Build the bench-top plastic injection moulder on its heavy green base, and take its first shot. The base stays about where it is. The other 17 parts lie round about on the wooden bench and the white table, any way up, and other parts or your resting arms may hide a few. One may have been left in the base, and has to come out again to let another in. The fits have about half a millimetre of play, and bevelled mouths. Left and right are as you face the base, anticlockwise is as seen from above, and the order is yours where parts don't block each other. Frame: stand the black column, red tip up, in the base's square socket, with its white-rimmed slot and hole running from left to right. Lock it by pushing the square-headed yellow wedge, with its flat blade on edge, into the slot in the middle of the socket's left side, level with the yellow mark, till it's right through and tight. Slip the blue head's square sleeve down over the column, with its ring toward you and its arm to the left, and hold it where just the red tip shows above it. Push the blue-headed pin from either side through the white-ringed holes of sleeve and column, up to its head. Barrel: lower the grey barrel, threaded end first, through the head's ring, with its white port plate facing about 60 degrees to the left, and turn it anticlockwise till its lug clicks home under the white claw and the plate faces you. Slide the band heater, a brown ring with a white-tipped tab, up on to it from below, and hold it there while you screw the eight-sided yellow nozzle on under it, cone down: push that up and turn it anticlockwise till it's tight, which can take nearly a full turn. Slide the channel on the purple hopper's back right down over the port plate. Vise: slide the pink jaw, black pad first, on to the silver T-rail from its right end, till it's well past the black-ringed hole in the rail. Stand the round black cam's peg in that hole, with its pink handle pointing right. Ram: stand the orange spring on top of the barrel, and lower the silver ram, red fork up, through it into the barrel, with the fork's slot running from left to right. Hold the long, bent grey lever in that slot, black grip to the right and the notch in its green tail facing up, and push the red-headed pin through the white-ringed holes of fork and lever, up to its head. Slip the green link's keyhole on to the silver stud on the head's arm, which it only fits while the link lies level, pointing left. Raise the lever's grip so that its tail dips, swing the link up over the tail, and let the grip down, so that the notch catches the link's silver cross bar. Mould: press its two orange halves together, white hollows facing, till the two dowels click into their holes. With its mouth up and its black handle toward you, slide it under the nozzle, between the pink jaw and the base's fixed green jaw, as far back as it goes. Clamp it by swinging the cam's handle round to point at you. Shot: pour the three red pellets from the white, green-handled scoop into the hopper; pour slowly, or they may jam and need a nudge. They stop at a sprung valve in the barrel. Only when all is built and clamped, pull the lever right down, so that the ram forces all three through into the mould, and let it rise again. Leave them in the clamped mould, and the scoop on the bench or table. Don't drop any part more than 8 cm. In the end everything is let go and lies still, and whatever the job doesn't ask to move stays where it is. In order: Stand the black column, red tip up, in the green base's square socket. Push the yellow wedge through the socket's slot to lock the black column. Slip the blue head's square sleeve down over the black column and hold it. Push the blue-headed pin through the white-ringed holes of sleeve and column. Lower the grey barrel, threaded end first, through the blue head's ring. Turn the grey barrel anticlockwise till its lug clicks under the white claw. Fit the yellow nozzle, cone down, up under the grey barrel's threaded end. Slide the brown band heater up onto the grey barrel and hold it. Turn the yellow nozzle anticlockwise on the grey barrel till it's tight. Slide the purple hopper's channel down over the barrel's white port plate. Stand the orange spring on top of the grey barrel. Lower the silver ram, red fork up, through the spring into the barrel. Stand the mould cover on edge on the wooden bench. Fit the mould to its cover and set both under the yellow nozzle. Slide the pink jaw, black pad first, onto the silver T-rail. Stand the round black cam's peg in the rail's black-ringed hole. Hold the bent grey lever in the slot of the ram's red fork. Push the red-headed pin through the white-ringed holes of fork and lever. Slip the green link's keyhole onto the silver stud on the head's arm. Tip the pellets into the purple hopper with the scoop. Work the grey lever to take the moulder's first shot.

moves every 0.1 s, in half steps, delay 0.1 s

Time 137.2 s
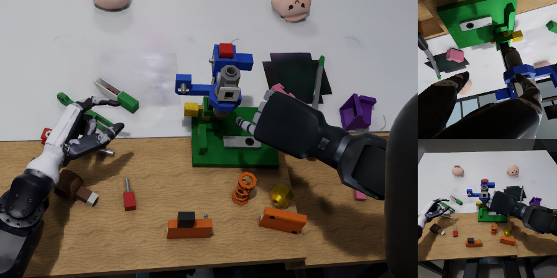C557 R544666361492576564402481510060e630656321 L482675368596502526474484595033e438677269

R536554492462518506500
R536556492464516504500
R536554492464518506500
R537554490462520506500
R535556488462520504500
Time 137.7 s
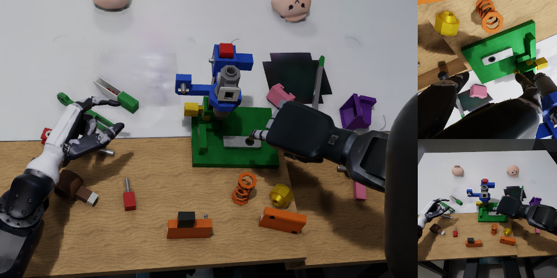C557 R551678359494593537406482530060e633660317 L482675368596502526474484595033e438677269

R533556488464520504500e501536472
R533556486464520504500e500540470
R519542487476512503500
R513538483480512501500
R515534487478514503500
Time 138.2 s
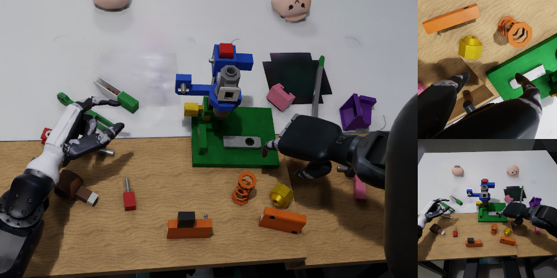C557 R558689356495599513412490547060e635666312 L482675368596502526474484595033e438677269

R515532489478514503500
R510524493486508501500
R506518492490508501500
R508516492490508501500
R508518492488508501500
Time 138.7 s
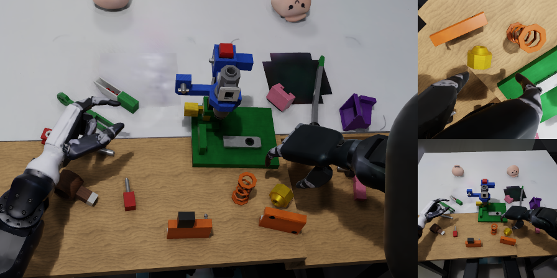C557 R561695354494600500417495555060e635668310 L482675368596502526474484595033e438677269

R508516494490508501500
R508516494490508501500
R508516492490506501500
R506514494490506499500
R504510496494504500500
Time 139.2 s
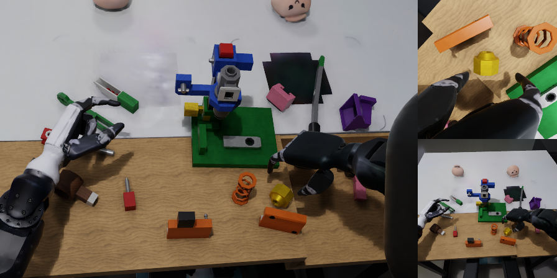C557 R562698352492599492420499560060e635670308 L482675368596502526474484595033e438677269

R502504500e494510494
hold
hold
R500504498
hold
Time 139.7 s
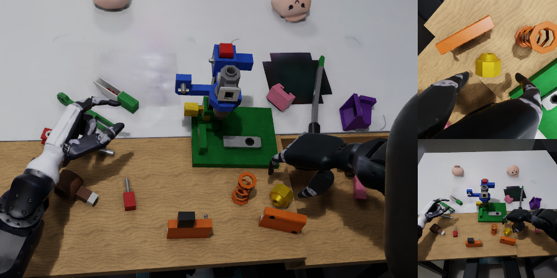C557 R563698352491599489421500561060e634671307 L482675368596502526474484595033e438677269

hold
hold
hold
hold
R500516498
R498528498
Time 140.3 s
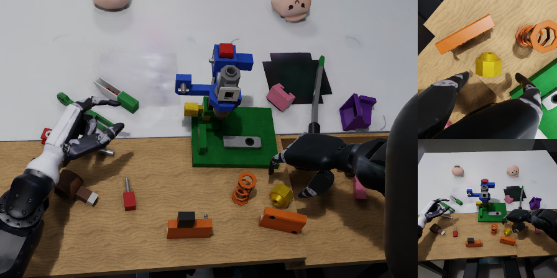C557 R563699352492599490421500562060e634672307 L482675368596502526474484595033e438677269

R498534494
R496526496
R496520498
R498518500
R498518498
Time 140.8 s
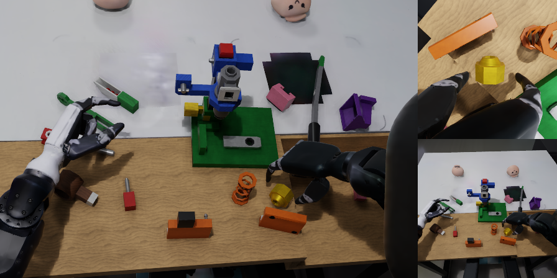C557 R563705351492599489421501562060e633674305 L482675368596502526474484595033e438677269

R498516498
R498516498e491518486
R498514500e491518486
R496512498
R496506496
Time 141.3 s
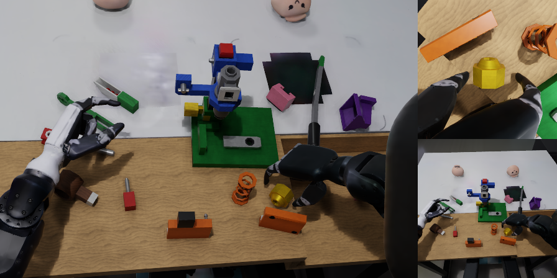C557 R562708351492599490421500562060e632677303 L482675368596502526474484595033e438677269

hold
hold
hold
R500500502502500500460
R500500502502500500460
R500500500500500500460
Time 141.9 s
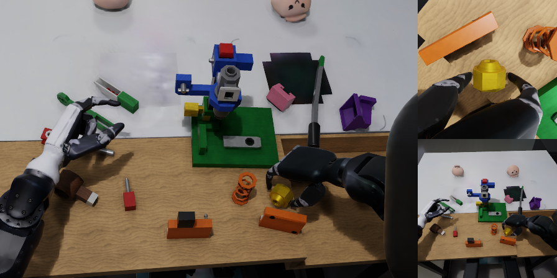C557 R562709351492599490421500562042e632677302 L482675368596502526474484595033e438677269

R500500500500500500466
R500500500500500500466
R500500500502500500466
hold
hold
hold
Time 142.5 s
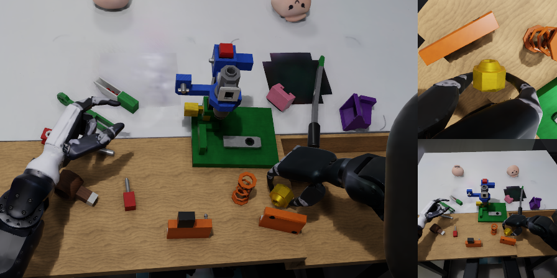C557 R562709351492599490421500562039e632677302 L482675368596502526474484595033e438677269

hold
R500472500
R502446500504498500490
R504446506520490499490
R507458512534486498490
R515476511538486494490
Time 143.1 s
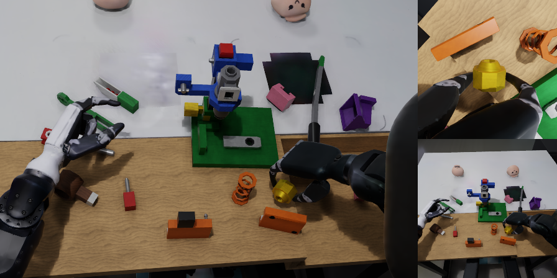C557 R563702351493600497419496559039e634676303 L482675368596502526474484595033e438677269

R516484505536484494490
R516488503534484494490
R518488505534484496490
R518486505534484496490
R520488503534486494490
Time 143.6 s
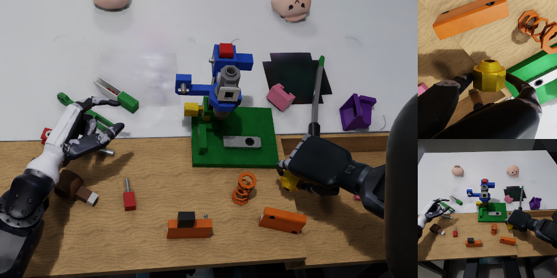C557 R565697354495596529412483544039e640674299 L482675368596502526474484595033e438677269

R520488503534486494490
R518488501534484494490
R518486501534484494490
R518486501534484494490
R520486503534484494490
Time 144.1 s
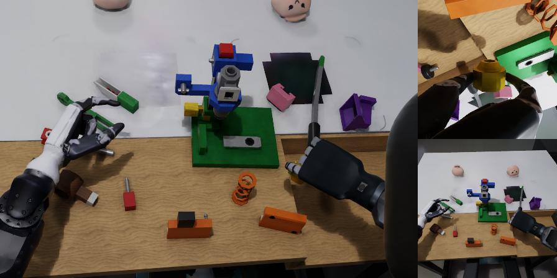C557 R568693356494582557406476525039e647673293 L482675368596502526474484595033e438677269

R520488501532484492490
R520488503532484492490
R520486503532484492490
R520486503532484492490e531474490
R520486503532484492490e531472490
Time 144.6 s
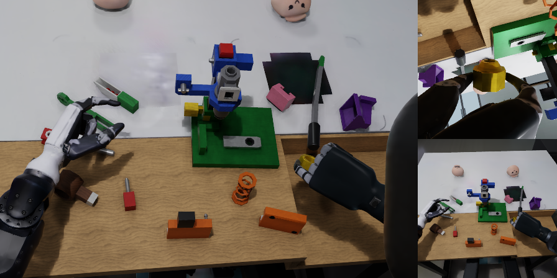C557 R571688357487561578403477502039e653670288 L482675368596502526474484595033e438677269

R524480507534486492490
R524478509536486492490
R520482507534486492490
R520484505532484492490
R518482505532484492490
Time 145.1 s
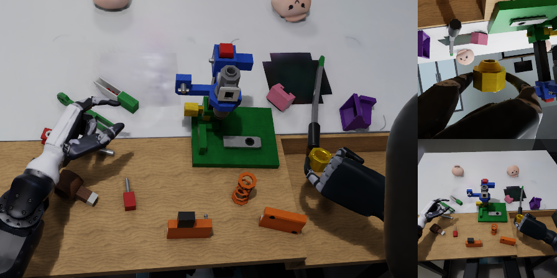C557 R574684358479538590402485484039e658667286 L482675368596502526474484595033e438677269

R520480507534486492490
R518480505534486492490
R518480505534484492490
R512488505520490495490
R508496504506498498490e498506496
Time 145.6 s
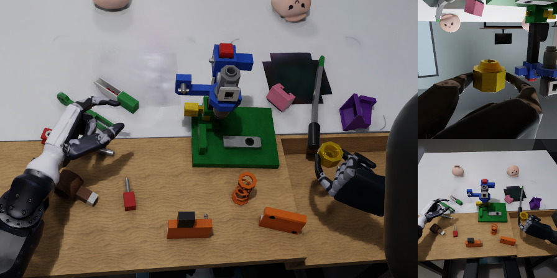C557 R578679358467512594406500467039e660664284 L482675368596502526474484595033e438677269

R500496502e496508494
R496496498
R494498496
R496496498
hold
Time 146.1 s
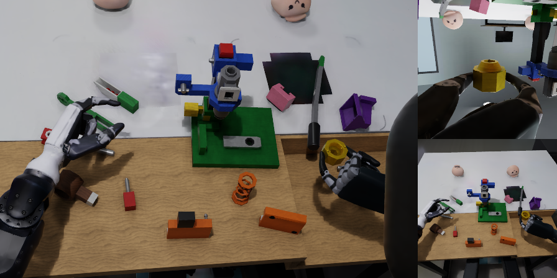C557 R579679359468510594405501468039e660665284 L482675368596502526474484595033e438677269

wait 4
L498508494499504516510
L497518486500508532510
L493522482502508540506
L487520481502508542500
L487518481500508542500
L487518483500508542500
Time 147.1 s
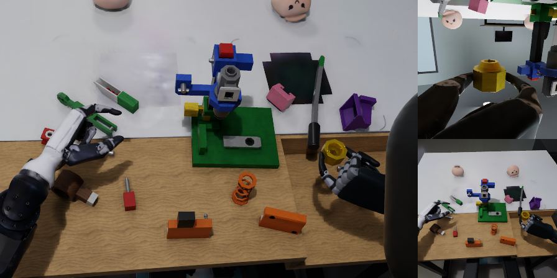C557 R579679359468510594405501467039e660665284 L482679364594526521484478596039e434673268

L487516483502508542500
L487516483500508542500
L487514483500508544500
L487512485502508544500
L487512485502508542500
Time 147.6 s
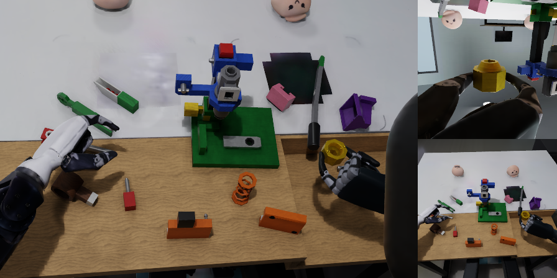C557 R579679359468510594405501467039e660665284 L481685360581557516499474597039e428665268

L487514483502508542500
L487514483502508542500
L487512483502508542500
L487510485502508542500
L487510485502508540500
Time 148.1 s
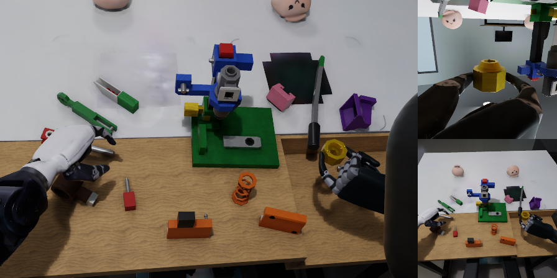C557 R579679359468510594405501467039e660665284 L479690356557582512515476596039e425658269

L489510485502508540500
L489512485502506542500
L491510486502506542500e500492508
L491510484502508540500e502498508
L495514482500508538500
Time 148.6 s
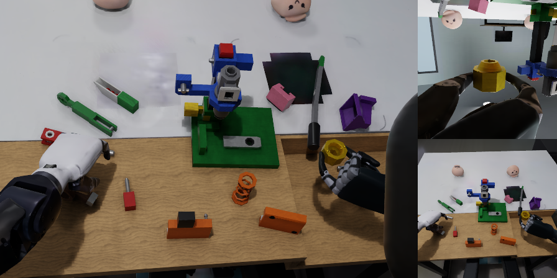C557 R579679359468510594405501467039e660665284 L476694352524597510528483594039e423654271

L495516482500508538500
L503518480500506532500
L505522478499506526500e520542495
L507522480497504520500
L507516488498502510500
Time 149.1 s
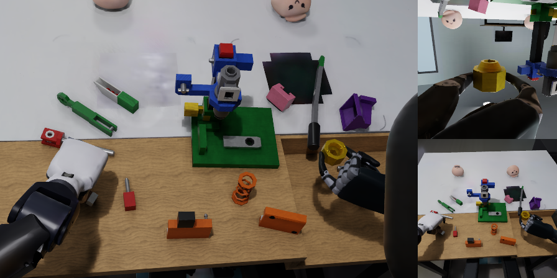C557 R579679359468510594405501467039e660665284 L472697348493599511537493593039e426660271

L504508492499504510500
L498508492501504518500e516532495
L497510488499504522500e522540493
L507516484499504516500
L511518485498504506500
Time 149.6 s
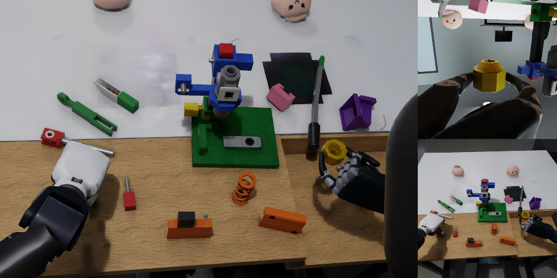C557 R579679359468510594405501467039e660665284 L471698347478597512539497592039e429664270

L508510492
L502504498
hold
hold
L500518498
L500530500
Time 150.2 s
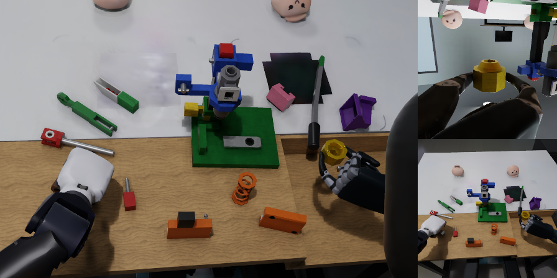C557 R579679359468510594405501467039e660665284 L472700346477597512540498592039e430666269

L498536500e521538483
L498528498e525544481
L502528494
L502530492
L498524498
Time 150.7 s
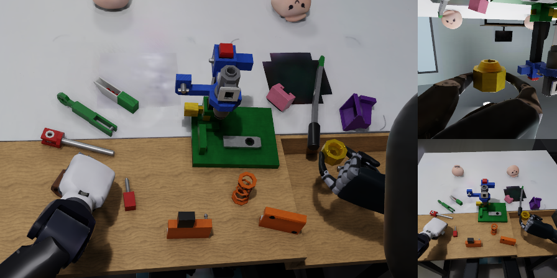C557 R579679359468510594405501467039e660665284 L472706346477597512541499591039e433672266

L498518502e525534485
L498516502e531540484
L504524496
L504524492
L500510496
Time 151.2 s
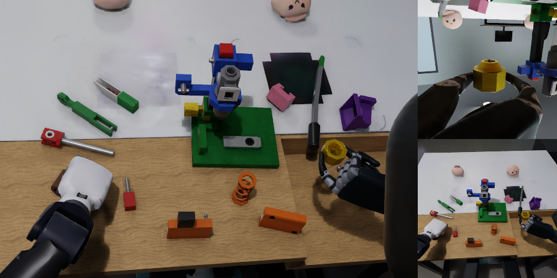C557 R579679359468510594405501467039e660665284 L471709346477597512541498591039e437677264

hold
hold
hold
L500500500498500502460
L500500500498500502460
L500500500500500502484
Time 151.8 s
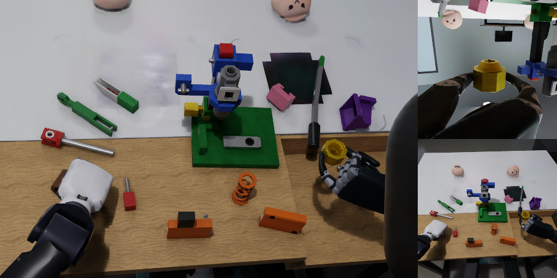C557 R579679359468510594405501467039e660665284 L471710346477597511540499591019e437678263

L500502500500500500487
L500500500500500500487
L500500500500500500487
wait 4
L502474498500500498490
L504446498500500494490
L512444497507496480490
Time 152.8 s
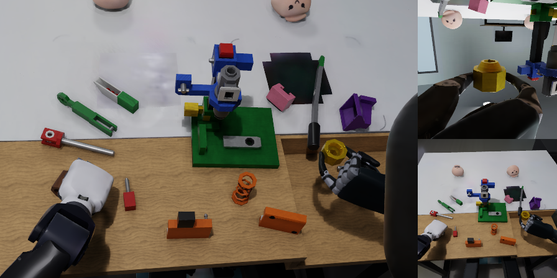C557 R579679359468510594405501467039e660665284 L473709345478597510541500591018e437678263

L514450499515490471490e517526471
L518472491514488465490e532544454
L529494479510490458490
L537500474508494458490
L529496475508490460490
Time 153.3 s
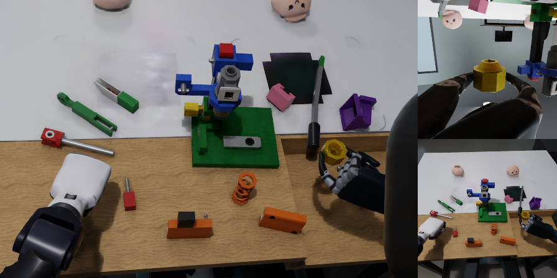C557 R579679359468510594405501467039e660665284 L476699344502598519532481593018e441683257

L521490481510488460490e553546449
L521490481510488458490e561550447
L525494479510488458490
L527496477508490458490
L521494479508488458490
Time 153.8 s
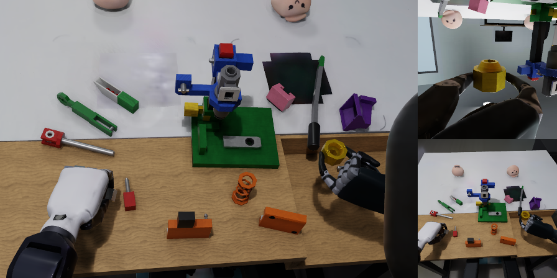C557 R579679359468510594405501467039e660665284 L481696341531590530515464592018e451691247

L513492483510486460490e560530455
L511492483510486460490e564530457
L513494483508486458490
L509496484506486458490
L505494486506484460490
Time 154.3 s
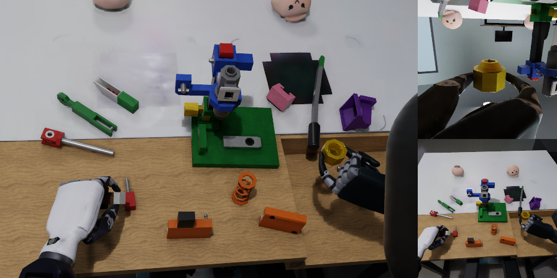C557 R579679359468510594405501467039e660665284 L484692338553575540495455589018e461697238

L501496488506484462490
L501494488504484460490
L497496490504482460490
L492496492504480460490e569514483
L490498496502480460490e571514490
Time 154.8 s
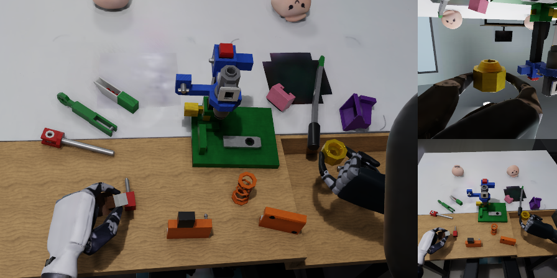C557 R579679359468510594405501467039e660665284 L485690335568552551471456585018e473700232

L490498498500480460490
L490496499500480460490
L486496499500478460490
L484496501500478462490
L484498503500478462490
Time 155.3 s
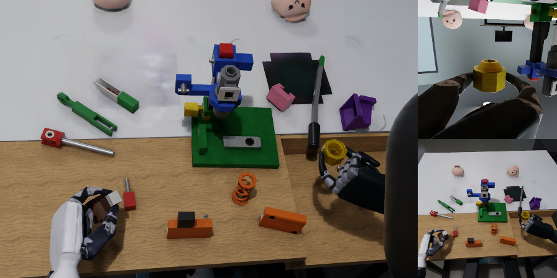C557 R579679359468510594405501467039e660665284 L482689335573527563444470577018e488703231

L482496505500478460490e565504517
L482494505498478460490e565504521
L484496507500480460490
L486498509502482462490
L488510507499486476490
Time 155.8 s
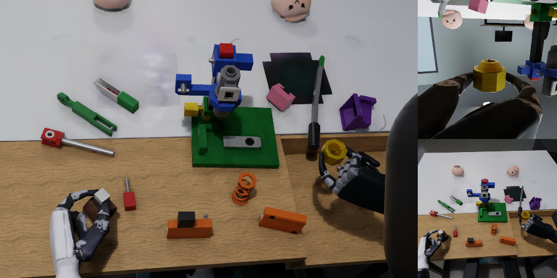C557 R579679359468510594405501467039e660665284 L478689336566505575426492566018e500703234

L496516504499494490490
L498516502
L496516500
L494514500502496498490
L494516500e489500487
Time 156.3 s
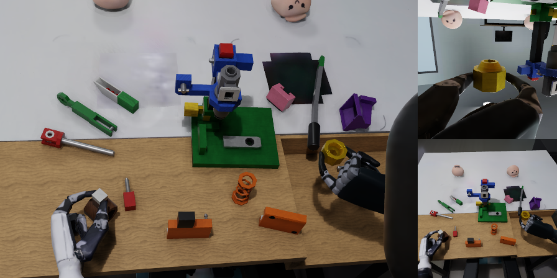C557 R579679359468510594405501467039e660665284 L477692337564501577423498564018e504703235

L496514498e485500487
L498510496
L492504496
L492500498
L494500500
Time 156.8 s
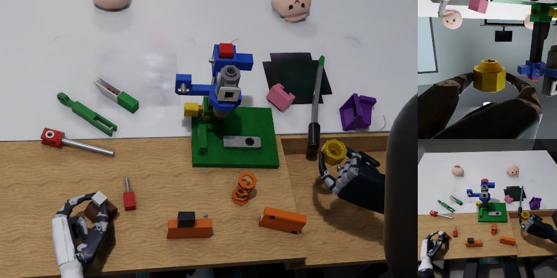C557 R579679359468510594405501467039e660665284 L477694337562500578422499562018e503703234

L494500500
L494498500
L496498500
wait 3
L500506500
L502512500500500498490
L502516500
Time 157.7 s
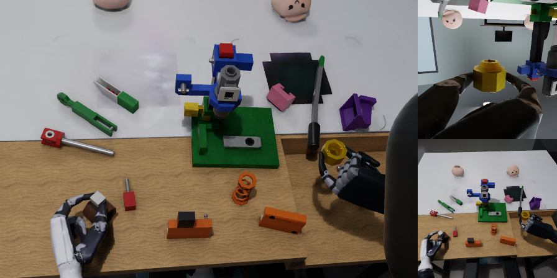C557 R579679359468510594405501467039e660665284 L476694337562499578422499562018e503703233

L502512500
L502508500
Le492500494
Le490500494
hold
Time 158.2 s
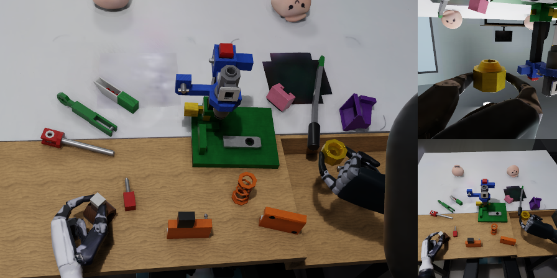C557 R579679359468510594405501467039e660665284 L476696337562499579421499562018e503703233

hold
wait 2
L500500500500500500530
L500500500500500500530
L500500500500500500519
L500500500500500500505
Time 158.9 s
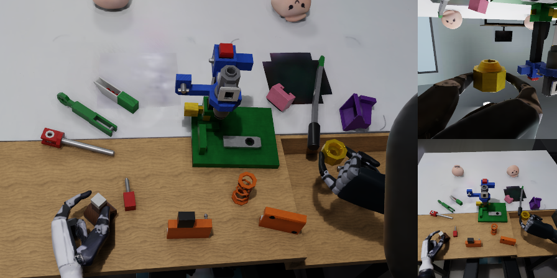C557 R579679359468510594405501467039e660665284 L476696337562499579421499562036e502703232

hold
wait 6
L485490481
L472482465
L464478454498504506500
L462482452495508512500
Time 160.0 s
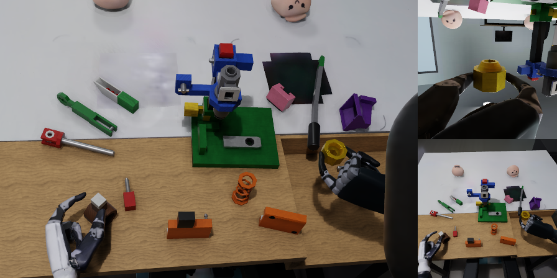C557 R579679359468510594405501467039e660665284 L474694333562497578422499562037e499703230

L477486471495516522500
L492494492494520532500
L500496504494524536500
L502494508494526536500e416490500
L502492508494526536500
